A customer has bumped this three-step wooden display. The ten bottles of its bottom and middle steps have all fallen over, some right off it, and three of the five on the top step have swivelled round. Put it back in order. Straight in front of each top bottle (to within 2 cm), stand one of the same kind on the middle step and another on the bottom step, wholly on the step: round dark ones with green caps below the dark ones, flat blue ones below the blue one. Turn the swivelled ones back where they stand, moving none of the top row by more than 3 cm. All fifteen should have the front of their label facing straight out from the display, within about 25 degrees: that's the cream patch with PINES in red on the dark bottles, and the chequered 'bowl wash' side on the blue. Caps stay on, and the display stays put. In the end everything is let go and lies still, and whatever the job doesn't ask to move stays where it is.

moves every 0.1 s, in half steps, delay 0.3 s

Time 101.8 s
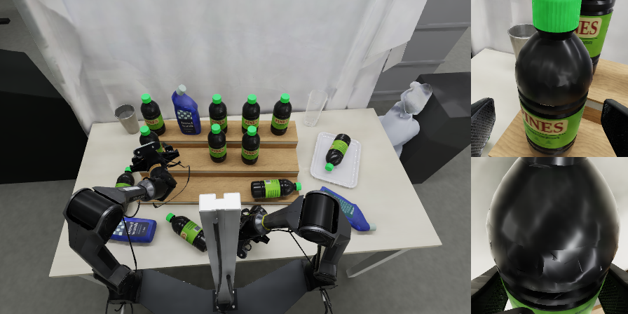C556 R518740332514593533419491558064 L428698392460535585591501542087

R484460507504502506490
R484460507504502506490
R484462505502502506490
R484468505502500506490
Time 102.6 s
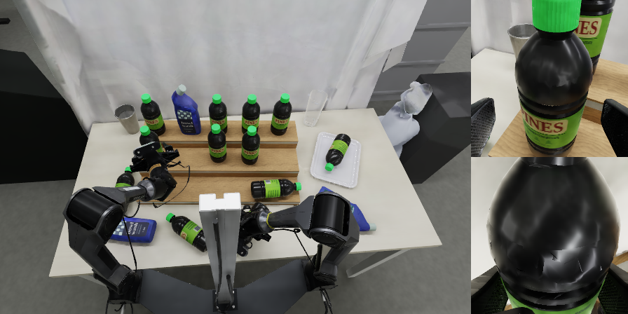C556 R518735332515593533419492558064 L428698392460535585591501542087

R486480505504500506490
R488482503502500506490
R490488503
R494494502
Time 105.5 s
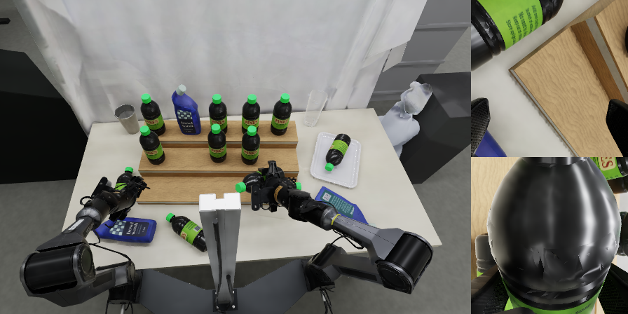C556 R526701361466563570499426567064 L415719354504586550553456572096

R503478558493506558490 L488518435455474482500
R503474558493504558490 L487522437455474484500
R505472558493502558490 L489526439453474485500
R509470557491500558490 L491528441451472485500
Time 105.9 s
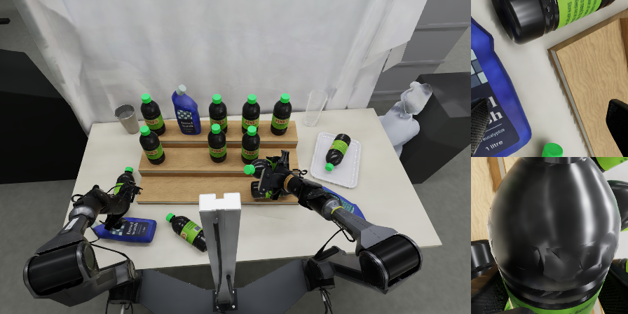C556 R531699371458556572524431568064 L412721345508594533537467587096

R511470553489498557490 L493532446451472485500
R511470551487496559490 L495534448451472485500
R509472549485494559490 L498524460464480490500
R509474549483494557490 L500514472476488493500
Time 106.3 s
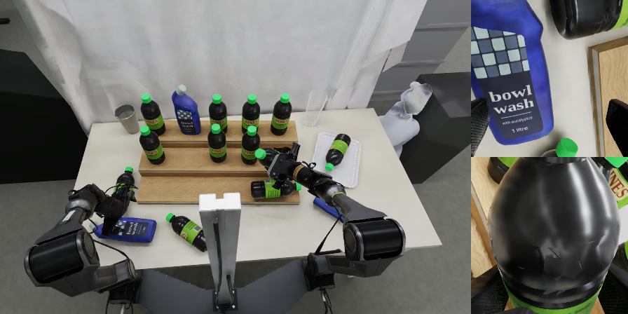C556 R537699382449549571548447570064 L410724338512599511520487597096

R507474546481492557490 L501508480486494495500
R506476542481492557490 L501506484490498497500
R502478536481492555490 L501506484490498497500
R500478530481490553490 L503506484490498497500
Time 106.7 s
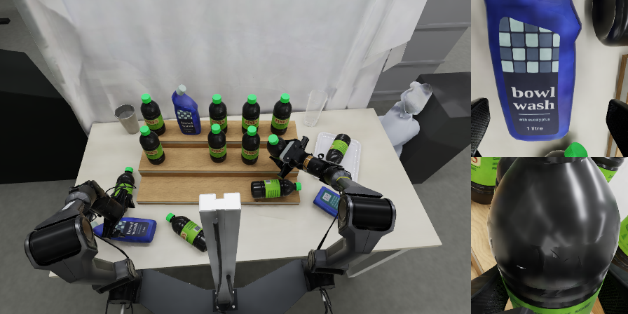C556 R543700392440543567560469574064 L409727335515599500512498599096

R497484522488490543490 L503504486492498498500
R495488514494492534490 L500502492
R490498505501492524490 L500500496
R486502501503494520490
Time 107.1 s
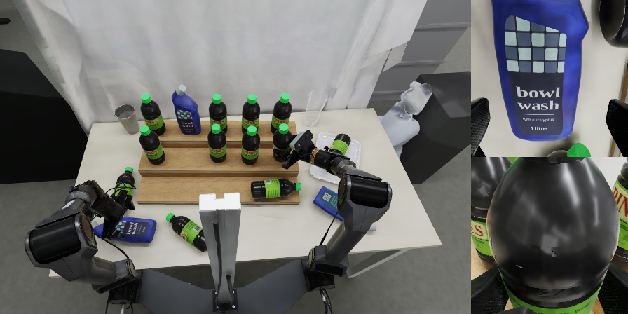C556 R546701398431537563565493576064 L409727333516599497512501599096

R484496499505494516490
R486490497505496514490
R486486495505496512490
R488488493503496512490
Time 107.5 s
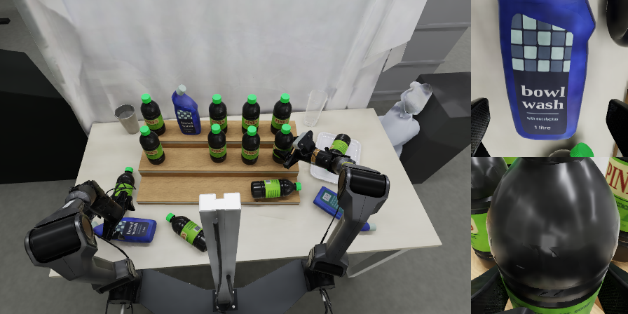C556 R547706399430537561565498576064 L409727333516599496511502599096

R488492493501496510490
R490496493499496510490
R490500493498496508490
R490500493498496508490
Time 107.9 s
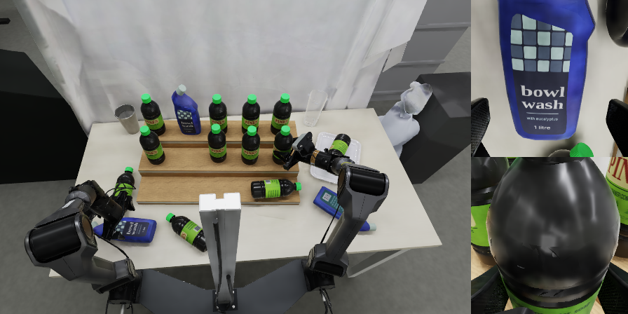C556 R547707399430537561564497577064 L409727333516599496511502599096

R490500493500496508490
R490500493500496508490
R490500493498496508490
R490500493498496508490
R490500493499496510490
R490500493500496508490
R490498493500498508490
R492498496
R492500496
R492498496
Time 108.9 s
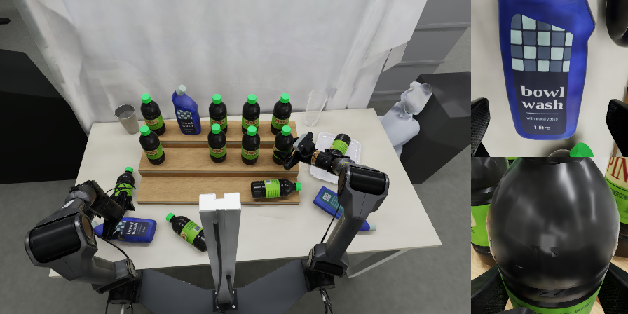C556 R547707399429536560564498577064 L409727333516599496511502599096

R494498496
R494498498
R496498498
R496498498
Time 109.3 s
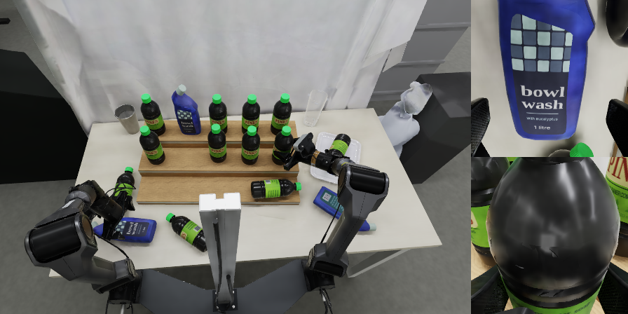C556 R547707399428535560564499577064 L409727333516599496511502599096

R496498500
hold
hold
hold
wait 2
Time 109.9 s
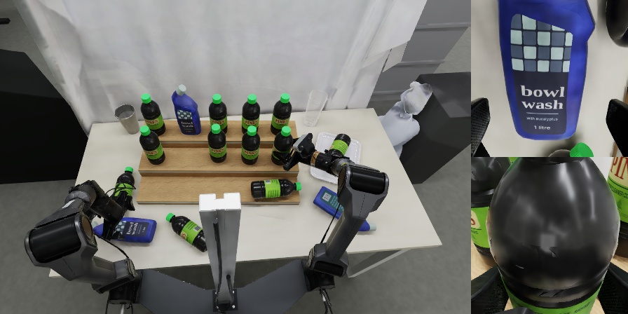C556 R546707398428535560564499577064 L409727333516599496511502599096

R502500500498500500525
R500500500500500500525
R502500500500500498519
R510508505500502494500
R512510505500502494500
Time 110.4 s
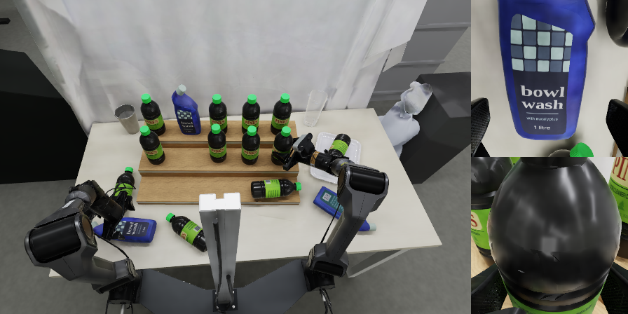C556 R545706398426533559563501578085 L409727333516599496511502599096

R512510505498502494500
R510510503498502494500
R510506495
R513502485498498498500
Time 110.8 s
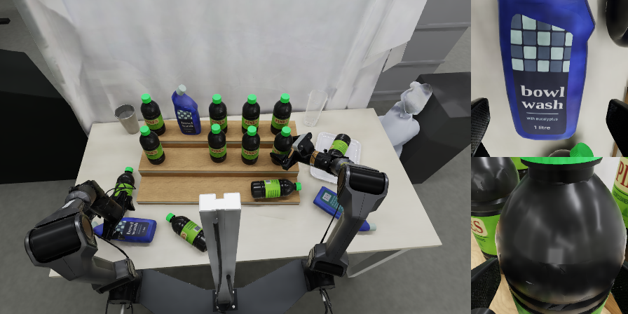C556 R545706398426533559563501578087 L409727333516599496511502599096

R524494471
R532488460498496500500
R544482458496508502500
R552478465494522502500
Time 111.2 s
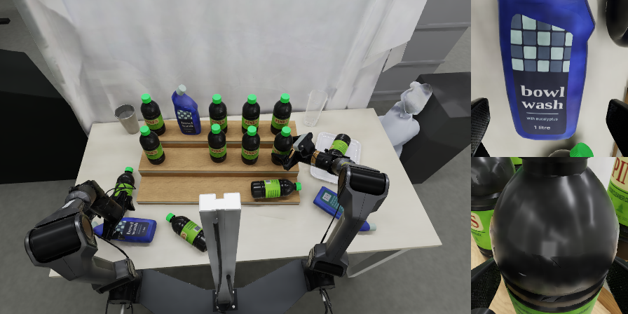C556 R547706398428535559563499578087 L409727333516599496511502599096

R540476468490536501494
R526478471486546499494
R515476477486552501493
R505474478486554503495
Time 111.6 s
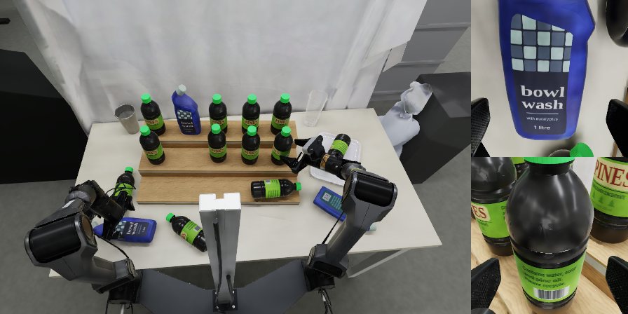C556 R555702391434537565569498572085 L409727333516599496511502599096

R499472482486552503493
R497470486486554503495
R494470494484554503493
R494470498482554503494
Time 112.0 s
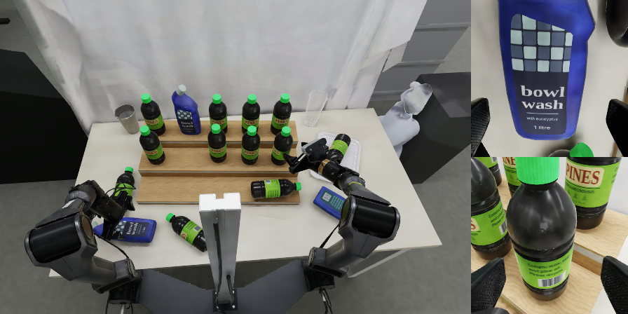C556 R556697388455543578587500550077 L409727333516599496511502599096

R494468502482554503492
R494460508484556503495
R492460508486554501495
R490460505486552501500
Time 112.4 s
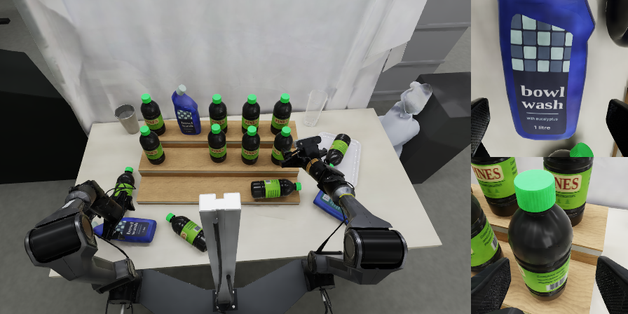C556 R554692388476549584596502527069 L409727333516599496511502599096

R486462503486548499500
R482468501482548501500
R480472501480548501500
R478472501480546501500
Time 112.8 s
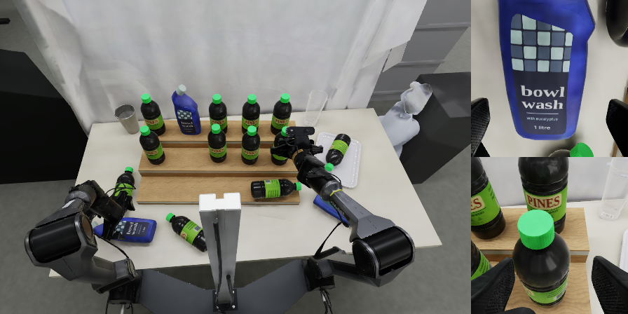C556 R551682390502555583600502496063 L409727333516599496511502599096

R482476499478546501500
R484480497478546501500
R492492496484532501500
R498502494490518499500
